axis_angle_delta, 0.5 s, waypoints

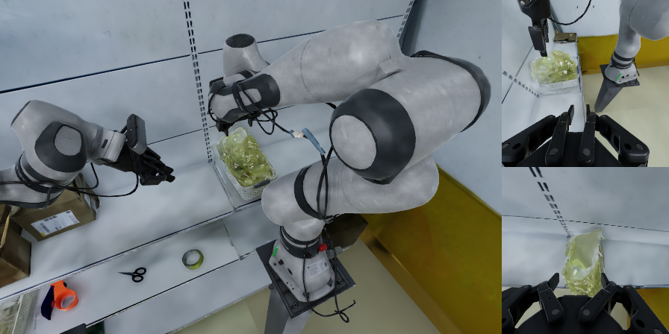R 384 -357 267, 24 -5 -97, 5 -100 7, 89. L 260 -90 287, -8 -65 -75, -99 12 0, 30. Camera -307 -83 874, 62 -29 -73, -42 -91 0

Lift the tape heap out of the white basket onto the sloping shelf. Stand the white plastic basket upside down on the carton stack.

right rotation: -0.39 0.92 0.01 0.1
left position: -2.1 -13.9 -8.1; rotation: -0.95 0.01 0.32 8.1; gripper: 2.9
